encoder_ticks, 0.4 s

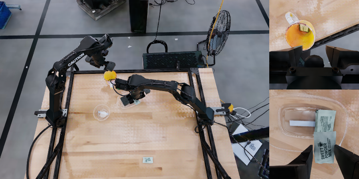R joints -16 133 117 -75 -1 44, 125 -31 73, -1 -1 -100, 48 -88 1, 34. L joints 48 123 121 -85 -1 -17, 307 174 160, 4 -4 -100, 43 90 -2, 52. Camera -211 -28 996, 40 0 -91, -2 -100 -1
1865,3557,3378,1196,2038,2553,34,2597,3445,3423,1078,2041,1854,52

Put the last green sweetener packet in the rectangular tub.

1824,3606,3463,1161,2038,2563,29,2597,3445,3423,1078,2041,1854,52
